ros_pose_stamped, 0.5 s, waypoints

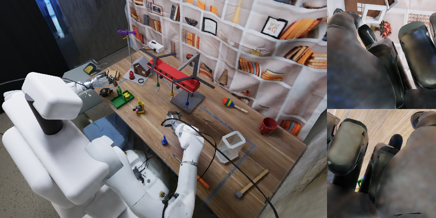R 457 -133 180, 73 11 -67, 6 -99 -10, 21, tips -41 -145 241, -40 -175 241, -18 -139 143, 9 -133 147, 29 -139 138. L 425 462 118, 78 32 -53, 60 -58 55, 4, tips -9 167 227, -12 178 227, 1 151 133, 23 148 131, 42 154 122. Camera -56 -562 1185, 42 43 -80, 72 -70 0
right_pose: {position: {x: 0.4575, y: -0.1333, z: 0.1803}, orientation: {x: -0.915, y: -0.006, z: -0.400, w: 0.058}}
right_gripper: {position: 0.0214}
right_thumb: {thumb_x: -0.0410, thumb_y: -0.1455, thumb_z: 0.2409}
right_index: {index_x: -0.0399, index_y: -0.1745, index_z: 0.2406}
right_middle: {middle_x: -0.0178, middle_y: -0.1386, middle_z: 0.1432}
right_ring: {ring_x: 0.0094, ring_y: -0.1333, ring_z: 0.1474}
right_little: {little_x: 0.0291, little_y: -0.1386, little_z: 0.1384}
left_pose: {position: {x: 0.4246, y: 0.4616, z: 0.1184}, orientation: {x: 0.749, y: 0.453, z: 0.477, w: 0.077}}
left_gripper: {position: 0.0043}
left_thumb: {thumb_x: -0.0088, thumb_y: 0.1673, thumb_z: 0.2267}
left_index: {index_x: -0.0116, index_y: 0.1784, index_z: 0.2268}
left_middle: {middle_x: 0.0012, middle_y: 0.1507, middle_z: 0.1330}
left_ring: {ring_x: 0.0228, ring_y: 0.1477, ring_z: 0.1314}
left_little: {little_x: 0.0417, little_y: 0.1538, little_z: 0.1221}

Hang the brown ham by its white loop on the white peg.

right_pose: {position: {x: 0.4574, y: -0.1332, z: 0.1803}, orientation: {x: -0.915, y: -0.007, z: -0.400, w: 0.058}}
right_gripper: {position: 0.0239}
right_thumb: {thumb_x: -0.0407, thumb_y: -0.1462, thumb_z: 0.2406}
right_index: {index_x: -0.0398, index_y: -0.1739, index_z: 0.2404}
right_ring: {ring_x: 0.0094, ring_y: -0.1334, ring_z: 0.1473}
left_pose: {position: {x: 0.5868, y: 0.4433, z: 0.1191}, orientation: {x: 0.816, y: 0.213, z: 0.534, w: -0.052}}
left_gripper: {position: 0.0000}
left_thumb: {thumb_x: -0.0089, thumb_y: 0.1671, thumb_z: 0.2268}
left_index: {index_x: -0.0116, index_y: 0.1783, index_z: 0.2267}
